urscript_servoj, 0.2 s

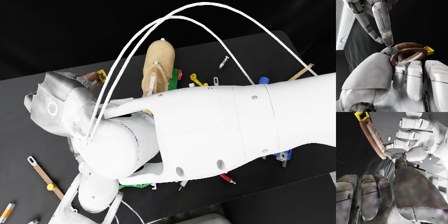R joints 113 -3 -21 91 -102 3 -36, 472 214 316, 56 22 -80, -54 -64 -55, 47, tips -45 -73 196, -41 -128 197, -18 -80 94, 2 -81 88, 23 -81 82. L joints 17 -35 54 105 19 -18 39, 500 213 275, 72 -8 68, 69 0 -73, 8, tips -35 91 189, -36 107 191, -17 77 97, 3 78 91, 24 78 85. Camera 265 36 727, 33 -7 -94, -21 -98 0
servoj([1.9770, -0.0562, -0.3688, 1.5825, -1.7746, 0.0511, -0.6224]) # right
rq_move(126) # right
set_thumb([-0.045, -0.073, 0.196]) # right
set_index([-0.041, -0.128, 0.197]) # right
set_middle([-0.018, -0.080, 0.094]) # right
set_ring([0.002, -0.081, 0.088]) # right
set_little([0.023, -0.081, 0.082]) # right
servoj([0.3052, -0.6140, 0.9479, 1.8297, 0.3367, -0.3163, 0.6870]) # left
rq_move(233) # left
set_thumb([-0.035, 0.091, 0.189]) # left
set_index([-0.036, 0.107, 0.191]) # left
set_middle([-0.017, 0.077, 0.097]) # left
set_ring([0.003, 0.078, 0.091]) # left
set_little([0.024, 0.078, 0.085]) # left

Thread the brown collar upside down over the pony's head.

servoj([1.9779, -0.0555, -0.3694, 1.5811, -1.7748, 0.0499, -0.6203]) # right
rq_move(119) # right
set_thumb([-0.044, -0.073, 0.196]) # right
servoj([0.2110, -0.5453, 1.0537, 1.9149, 0.3757, -0.3383, 0.6868]) # left
rq_move(255) # left
set_thumb([-0.035, 0.091, 0.190]) # left
